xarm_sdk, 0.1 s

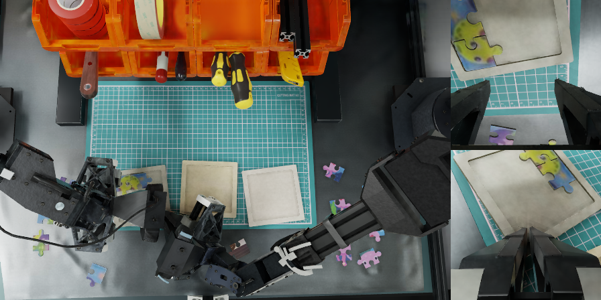R -164 76 18, 52 67 -53, 85 -45 27, 0. L -141 182 41, 6 2 -100, -99 10 -6, 51. Camera -186 -10 790, 19 -3 -98, -2 -100 3
right.set_servo_cartesian([-163.5, 75.5, 18.4, 153.3, -53.8, 83.9])
right.set_gripper_position(0)
left.set_servo_cartesian([-141.1, 182.4, 40.7, -176.8, 1.3, -95.6])
left.set_gripper_position(776)

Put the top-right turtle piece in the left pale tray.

right.set_servo_cartesian([-166.6, 72.6, 14.4, 153.8, -53.0, 84.0])
left.set_servo_cartesian([-180.3, 196.7, 38.7, -177.9, 1.4, -100.7])
left.set_gripper_position(779)
